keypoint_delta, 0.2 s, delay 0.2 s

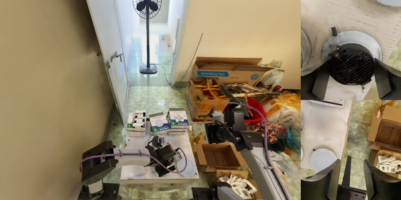R 324 613 306, -13 79 59, 98 1 21, 42. L 68 817 218, 41 90 13, 30 0 -95, 76. Camera 837, 0 72 69, 100 0 0

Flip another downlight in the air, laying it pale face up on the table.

R500496503504495508495494507 L496463499516489521525489493
